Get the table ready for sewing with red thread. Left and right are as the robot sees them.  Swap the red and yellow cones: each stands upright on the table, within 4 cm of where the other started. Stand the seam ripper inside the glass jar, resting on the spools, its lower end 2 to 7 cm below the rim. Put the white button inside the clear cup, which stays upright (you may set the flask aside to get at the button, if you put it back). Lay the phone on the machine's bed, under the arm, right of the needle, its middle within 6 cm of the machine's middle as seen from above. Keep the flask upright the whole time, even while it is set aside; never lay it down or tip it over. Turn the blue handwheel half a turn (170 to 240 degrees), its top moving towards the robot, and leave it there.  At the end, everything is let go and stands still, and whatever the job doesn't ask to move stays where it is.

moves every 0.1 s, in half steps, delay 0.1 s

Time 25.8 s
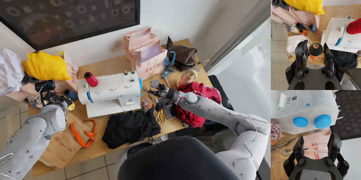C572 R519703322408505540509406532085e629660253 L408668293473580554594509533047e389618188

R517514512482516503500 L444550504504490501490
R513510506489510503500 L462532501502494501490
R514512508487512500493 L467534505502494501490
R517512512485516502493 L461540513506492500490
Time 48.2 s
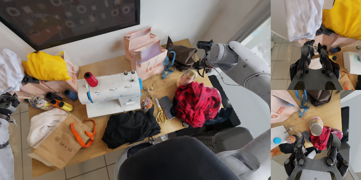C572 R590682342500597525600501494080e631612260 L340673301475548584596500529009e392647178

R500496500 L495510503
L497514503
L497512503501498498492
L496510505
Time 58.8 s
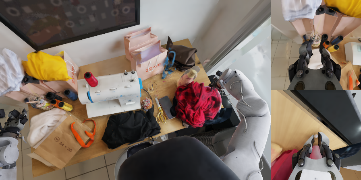C572 R643753331500600501583500444012e621644269 L345686283476549584596499529021e393638160

hold
R499478502
R501454504
R503418524504492501490
R505394539508482500490
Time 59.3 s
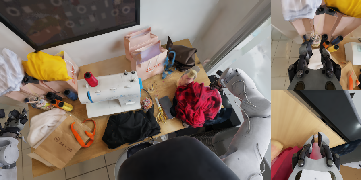C572 R643748331501600500584499446012e623640268 L345686283476549584596499529021e393638160

R490382547512476502490
R477382547514472502490
R453390530514468502490
R435396514514468502490e549472440
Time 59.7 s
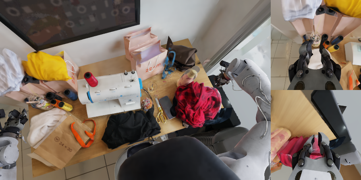C572 R640726338502600506593501463012e630629264 L345686283476549584596499529021e393638160

R415408491513470504490e553492428
R405418484517472507490
R413442476513476506490
R427456478510482503490
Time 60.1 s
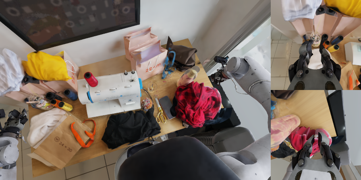C572 R622709335498599515599504486012e638626252 L345686283476549584596499529021e393638160

R434466478508484500490
R454476486506488502490
R452480486506488502490
R445480481506486500490
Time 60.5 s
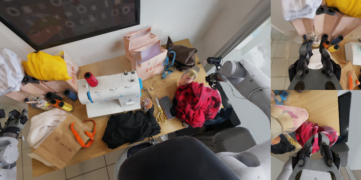C572 R611705331497598518600504496012e641627247 L345686283476549584596499529021e393638160

R430478477508484500490
R452484486506490502490
R452490487506488502490
R441492487506486500490
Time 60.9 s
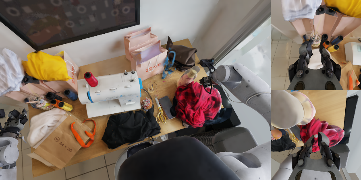C572 R601702327495598521600504505012e641628246 L345686283476549584596499529021e393638160

R428492482506482500490
R451492489504488499490
R450498493504488499490
R436504497506486500490
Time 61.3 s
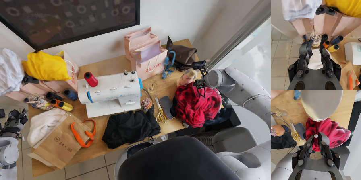C572 R590701324493597524599504515012e641627247 L345686283476549584596499529021e393638160

R423506493504482499490
R449506495502488499490
R450512500502488499490e483506528
R440518505504486499490e476506537
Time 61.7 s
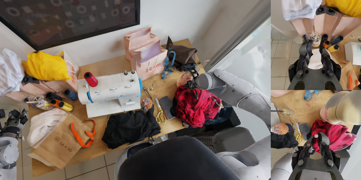C572 R577703323491596526597503525012e637625254 L345686283476549584596499529021e393638160

R426524503502482501490
R450518500501486498490
R452518508502488499490
R442524514504486501490
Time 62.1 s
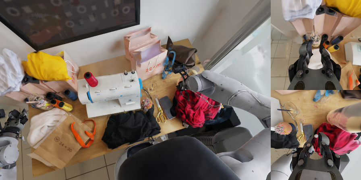C572 R566706324489596526594502534012e633625260 L345686283476549584596499529021e393638160

R432530511504482501490
R450522506502486501490
R450524508502488501490
R441528516504486501490
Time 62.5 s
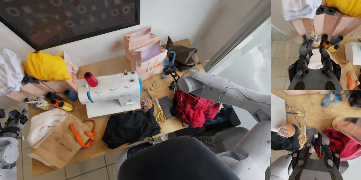C572 R556711326486595527591501542012e626625267 L345686283476549584596499529021e393638160

R431534513502482501490e454524541
R452524508500486500490e469522526
R457524506499490502490
R458524508502490501490
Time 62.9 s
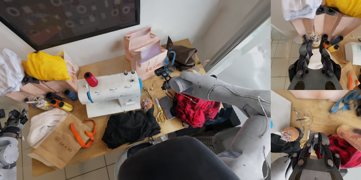C572 R545717328483595527586501550012e619628273 L345686283476549584596499529021e393638160

R456522508502488501490
R464516508502490501490
R472512508502492501490
R481506507
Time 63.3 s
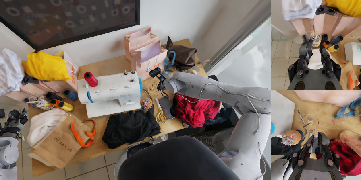C572 R538721329482595527583500556012e614630277 L345686283476549584596499529021e393638160

R484506506
R484506506501496502490
R484506506
R486504506
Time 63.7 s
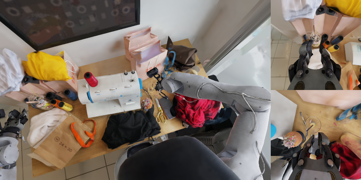C572 R535723330481594527582501558012e611631279 L345686283476549584596499529021e393638160

R484504506502496501490
R484504504
R489504503
R495500503
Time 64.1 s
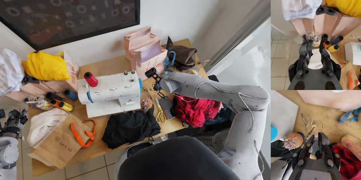C572 R533724330480594527581500559012e609632280 L345686283476549584596499529021e393638160

R497498503
R497498503
R497498503
R498498501
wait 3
R499510502500498500490
R497520503
R499524502500498500490
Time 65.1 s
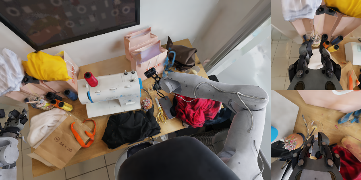C572 R532725331479594527580500560012e608632280 L345686283476549584596499529021e393638160

R501520498
R502518499
R501518498
R501518498
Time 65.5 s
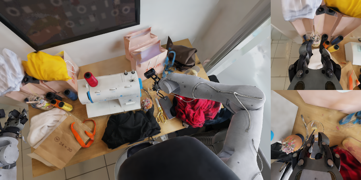C572 R532728331479594527580501560012e608634280 L345686283476549584596499529021e393638160

R501518498
R501514498
R502510499500500500514
R502504499500500500508
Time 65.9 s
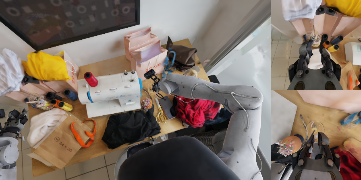C572 R532731331479594527580501560012e607635280 L345686283476549584596499529021e393638160

R502504499500500500506
hold
R502502499
hold
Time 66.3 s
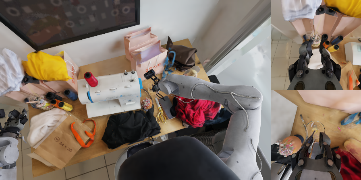C572 R531731331478594527580501560020e607635280 L345686283476549584596499529021e393638160

hold
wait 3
R502480501
R502460499
R507452496501504498500
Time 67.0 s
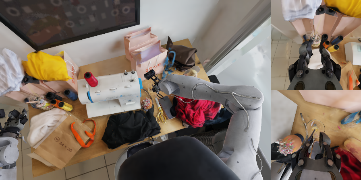C572 R532728330479594526579501561020e608634280 L345686283476549584596499529021e393638160

R515458492499508498500
R532486476497512497522
R546508464495516496522
R538516470495512496515
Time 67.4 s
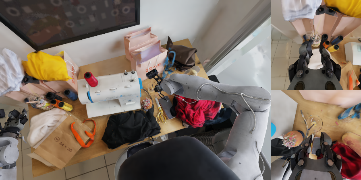C572 R536724327482595526583500556033e612632278 L345686283476549584596499529021e393638160

R536526471495510496540
R541536467497512497540
R548546458495514496538e530528476
R531530472495510496520e520522483
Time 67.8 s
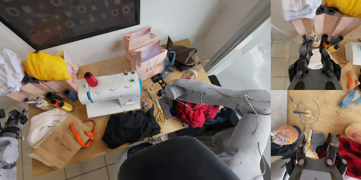C572 R544730320486596525586500550077e616633275 L345686283476549584596499529021e393638160

R520528481496508499509
R519530487498508499500
R522536482497508497500
R519530485497506497500
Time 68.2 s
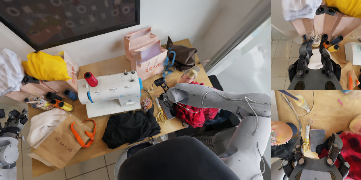C572 R548736316488597523589501546091e619637273 L345686283476549584596499529021e393638160

R516522490497506497500
R512514495
R507512498
R504514499
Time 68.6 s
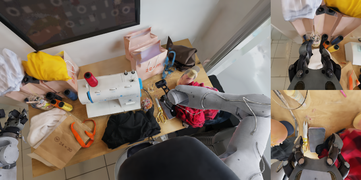C572 R550740314489597521590500544091e619639272 L345686283476549584596499529021e393638160

R507516498
R505514497
R503514497
R501512498
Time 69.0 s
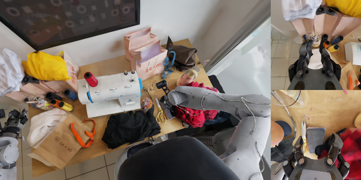C572 R552743314490597522590500543091e619640272 L345686283476549584596499529021e393638160

R499508498
hold
hold
hold
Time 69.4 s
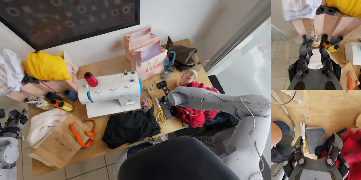C572 R552744314490597522590500543091e619640272 L345686283476549584596499529021e393638160

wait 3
R498506499
R498510501
R498512501
R498512501
R496514499
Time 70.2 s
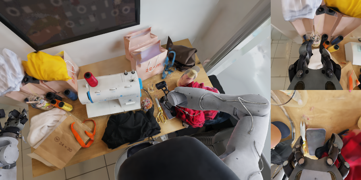C572 R551746314490597522590500543091e618641273 L345686283476549584596499529021e393638160

R496514499
R498514499
R498514501
R499512502
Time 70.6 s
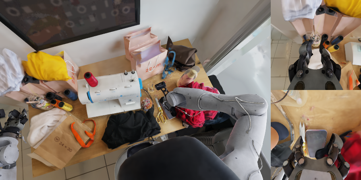C572 R551748314490597522590500543091e617643273 L345686283476549584596499529021e393638160

R500512500
R500512500
R498508499
R498508499
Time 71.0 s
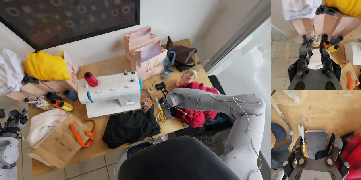C572 R551751314490597522590500543091e616644273 L345686283476549584596499529021e393638160

R499508502
R500506500499502502460
R500502500500502500460
R500500500500500500460
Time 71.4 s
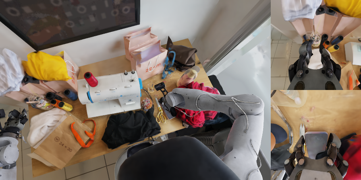C572 R550752314489597522590501543079e616645274 L345686283476549584596499529021e393638160

R500500500500500500460
R500500500500500500460
R500500500500500500460
R499500516500504500490
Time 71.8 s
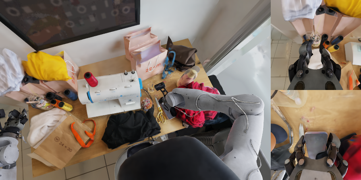C572 R550752314489597522590501543078e615645274 L345686283476549584596499529021e393638160

R498498533500508500490
R501498544500512500490
R505498547500516500490
R508500548501520498490
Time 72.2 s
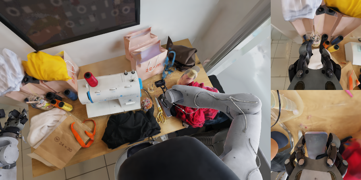C572 R550751320490597522593501537077e613645275 L345686283476549584596499529021e393638160

R513500546501524498490
R520500546501528498490
R524500545501530498490
R525502543501530498490
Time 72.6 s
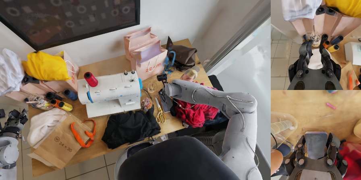C572 R553751330494597523598501518076e610647276 L345686283476549584596499529021e393638160

R525502543501530498490
R525502543501530498490
R524502545501530498490
R517504541501524498490
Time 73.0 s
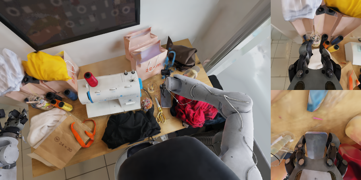C572 R556751338498597524600502500075e607648277 L345686283476549584596499529021e393638160

R500500500500500500490
R500500500500500500460
R500502492498500501460
R503502497498502499460
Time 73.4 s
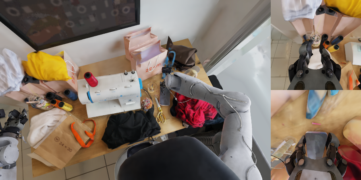C572 R556750341499597525600502496072e606649278 L345686283476549584596499529021e393638160

R503502497498500499460
R503502497
R503502497498500499519
R503502497499500498519
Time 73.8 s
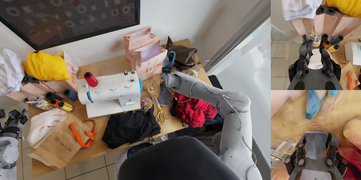C572 R556750341498597525600503496072e606649278 L345686283476549584596499529021e393638160

R503502497501500498517
hold
hold
R505498504
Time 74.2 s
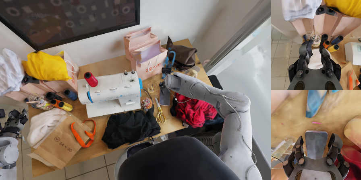C572 R556751340499597524600502497090e606649278 L345686283476549584596499529021e393638160

R503498503
R501498496492502500500
R502500488485502500500
R498498493489502501500
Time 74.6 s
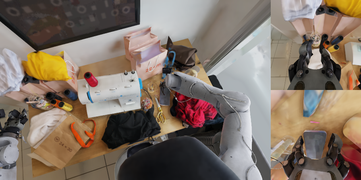C572 R557751339500598520600501495090e605649278 L345686283476549584596499529021e393638160

R494500492489500503500
R493502489485500502500
R493500488483500501500
R492500491485500502500
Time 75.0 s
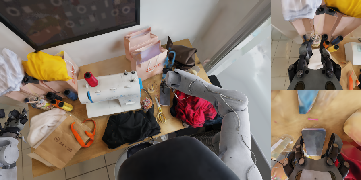C572 R557751336500600509600501493090e602648280 L345686283476549584596499529021e393638160

R494500492485500502500
R493502489485500502500
R493502488485500502500
R493502489485500502500
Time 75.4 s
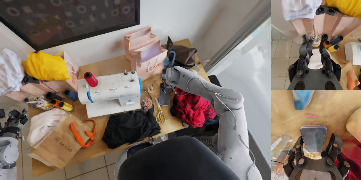C572 R557752334499600499600500492090e598648281 L345686283476549584596499529021e393638160

R493502489485500502500
R493502489485500502500
R493504489485500500500
R494506492489500501500
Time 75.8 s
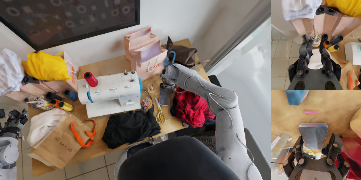C572 R557752332499599487600500490090e594649282 L345686283476549584596499529021e393638160

R492508491491500502500
R496508493
R495508496
R497506497498498499460
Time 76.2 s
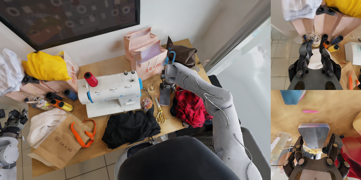C572 R556753331499599483599500489090e590650283 L345686283476549584596499529021e393638160

R497504497500498500460
R497502497500498500460
R497502495500498500460
R499504496500498500460
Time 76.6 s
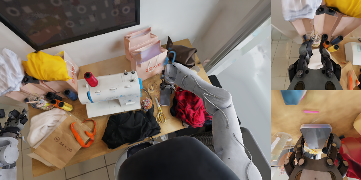C572 R556753331499599483599499489082e590650283 L345686283476549584596499529021e393638160

R499504498
R499502498
R499502496
R499502498
R499502498
R499502498
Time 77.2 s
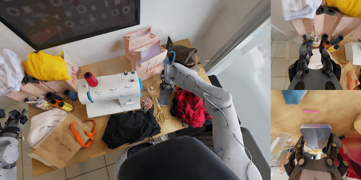C572 R556753331499599483599499490082e590650283 L345686283476549584596499529021e393638160

R499502498
R499502498
R499480496
R499458496
R495420488499494502460
R492396479501488502460
R488390465504478501460
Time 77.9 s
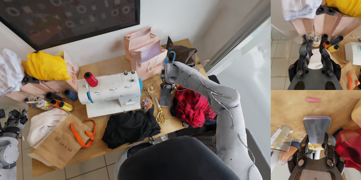C572 R555743328499598482600499493045e595645283 L345686283476549584596499529021e393638160

R500500500500500500462
R500500500500500500475
R505496489499496498493
R490476497
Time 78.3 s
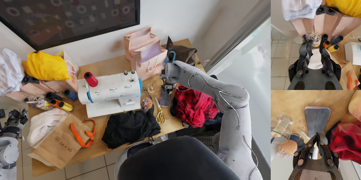C572 R555738325501598482600499498000e599640283 L345686283476549584596499529021e393638160

R503494505
R501496502
R501496502
hold
hold
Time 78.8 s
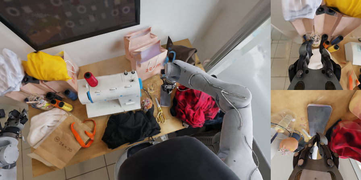C572 R554736325500598482600499499000e600639283 L345686283476549584596499529021e393638160

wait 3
R501506502500502500530
R503510505498504501530
R503510503498504501523
R498512501498504501536
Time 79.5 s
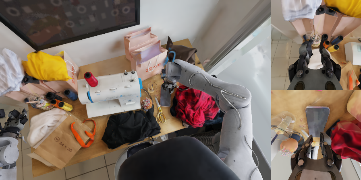C572 R555736326500598481600499497027e600639283 L345686283476549584596499529021e393638160

R498514501498504501531
R499514504498504501520
R498510501498502501505
R496512501497502503530
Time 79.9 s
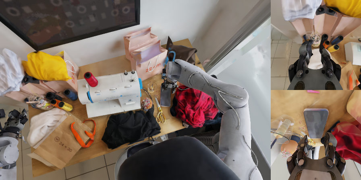C572 R556738326500598480600499493059e598641283 L345686283476549584596499529021e393638160

R496514501497502503530
R498516501498502501520
R496510501
R496512501498500501500
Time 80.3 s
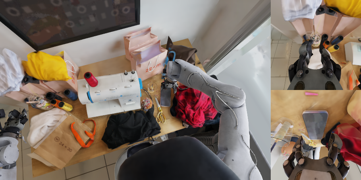C572 R556741327499598479600499491089e597642283 L345686283476549584596499529021e393638160

R496514501497502503500
R496516499
R496510499
R494510498
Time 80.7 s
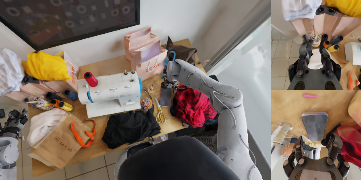C572 R557743328498597478599500489089e596644283 L345686283476549584596499529021e393638160

R494514500
R494518498
R494518498
R494516498e487504502
